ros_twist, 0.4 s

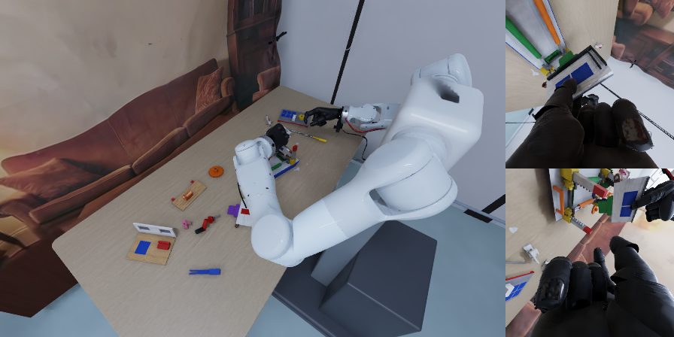R 364 -230 199, 36 93 3, -89 34 29, 25, tips 8 -131 189, 6 -165 191, -6 -136 119, 4 -135 105, 26 -135 103. L 405 -36 193, 7 -40 -92, -9 -92 39, 3, tips 26 145 184, 23 160 180, -2 143 106, 14 142 90, 39 133 86. Camera 75 610 843, 39 -54 -75, -81 -59 0

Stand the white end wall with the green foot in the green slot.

right_twist: {linear: {x: 0.000, y: 0.000, z: 0.000}, angular: {x: 0.00, y: 0.00, z: 0.00}}
right_gripper: {position: 0.028}
right_thumb: {thumb_x: 0.000, thumb_y: 0.000, thumb_z: 0.000}
right_index: {index_x: 0.000, index_y: 0.000, index_z: 0.000}
right_middle: {middle_x: 0.000, middle_y: 0.000, middle_z: 0.000}
right_ring: {ring_x: 0.000, ring_y: 0.000, ring_z: 0.000}
right_little: {little_x: 0.000, little_y: 0.000, little_z: 0.000}
left_twist: {linear: {x: 0.009, y: -0.074, z: -0.016}, angular: {x: 0.51, y: 0.32, z: -0.31}}
left_gripper: {position: 0.000}
left_thumb: {thumb_x: 0.000, thumb_y: 0.000, thumb_z: 0.000}
left_index: {index_x: 0.000, index_y: 0.000, index_z: 0.000}
left_middle: {middle_x: 0.000, middle_y: 0.000, middle_z: 0.000}
left_ring: {ring_x: 0.000, ring_y: 0.000, ring_z: 0.000}
left_little: {little_x: 0.000, little_y: 0.000, little_z: 0.000}
